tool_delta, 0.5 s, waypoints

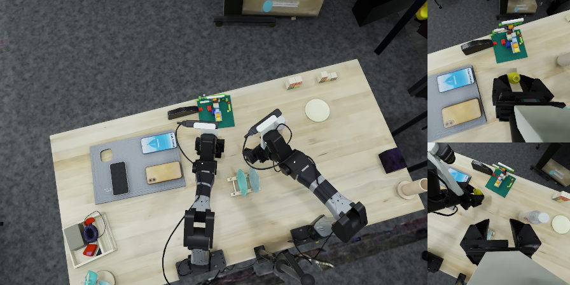R 156 1265 387, -41 76 51, 78 0 63, 68. L -16 1369 434, 7 74 67, 100 -1 -8, 35. Camera 1469, 0 96 29, 100 0 0

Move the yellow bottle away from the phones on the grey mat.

R500500500499500500499 L471499518501493500480
